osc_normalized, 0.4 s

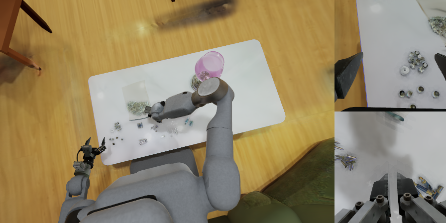R 341 -79 45, 0 2 -100, 88 -47 -1, 12. L 294 335 183, 78 -20 -59, -24 -97 2, 88. Camera 193 -97 1232, 15 -3 -99, -23 -97 0

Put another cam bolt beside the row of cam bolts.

[0.027, -0.206, 0.018, -0.008, -0.001, 0.348, 0.74, 0.000, 0.000, 0.000, 0.000, 0.000, 0.000, -1.00]
